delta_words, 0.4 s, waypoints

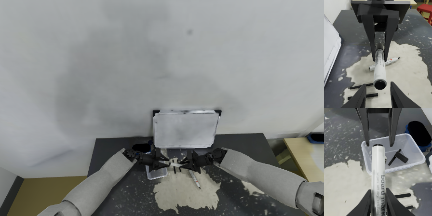R 119 851 328, -84 55 1, 2 0 100, 18. L 41 831 331, 93 37 0, 0 0 -100, 30. Base. Camera 1001, 1 76 65, 100 -2 0

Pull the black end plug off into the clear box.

R up 1 away 2 tipaway 0 close 18 L right 2 away 1 tipaway 0 open 1 B500500500
